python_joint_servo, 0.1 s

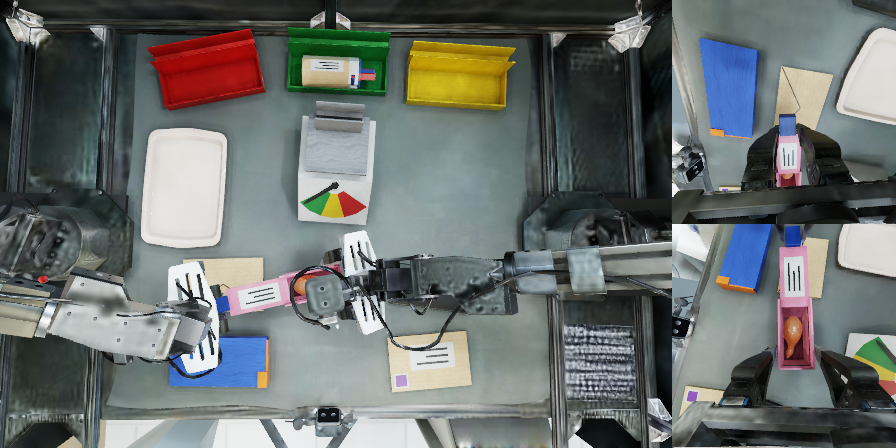R joints 7 10 28 7 16 -10, -64 -1 67, -11 57 -81, 98 21 1, 53. L joints -19 -3 33 -1 62 147, -104 185 76, 0 6 -100, 98 22 1, 26. Camera -10 -1 705, 7 -2 -100, 0 -100 2
right.servo_j([0.130, 0.174, 0.481, 0.118, 0.288, -0.171])
right.gripper.move(0.053)
left.servo_j([-0.324, -0.044, 0.573, -0.019, 1.090, 2.572])
left.gripper.move(0.026)

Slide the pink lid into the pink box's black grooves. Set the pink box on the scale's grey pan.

right.servo_j([0.127, 0.187, 0.467, 0.114, 0.283, -0.158])
right.gripper.move(0.041)
left.servo_j([-0.300, -0.012, 0.534, -0.012, 1.093, 2.595])
left.gripper.move(0.000)
